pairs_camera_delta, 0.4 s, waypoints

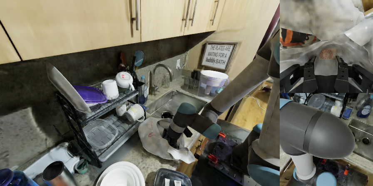R 156 322 671, -27 86 42, 26 49 -83, 40. Camera 800, -3 -86 -51

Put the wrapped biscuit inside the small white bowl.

position x=+4 y=-4 z=-4 rotation rx=-0.5 ry=+0.0 rz=+0.9 grip=-1
